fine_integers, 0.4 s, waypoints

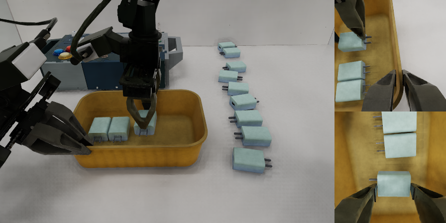R 229 38 59, -1 7 -100, 100 -4 -2, 47. L 144 126 58, 3 -73 -69, -99 9 -13, 7. Camera -101 -9 310, 80 2 -60, 1 -100 -2
22948,3786,5934,-22275,-21314,-578,4695,14416,12552,5848,16378,-18936,8418,655

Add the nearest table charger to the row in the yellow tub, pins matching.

23419,4722,6802,-22210,-21243,-1073,3670,14414,12557,5841,16365,-18940,8405,0
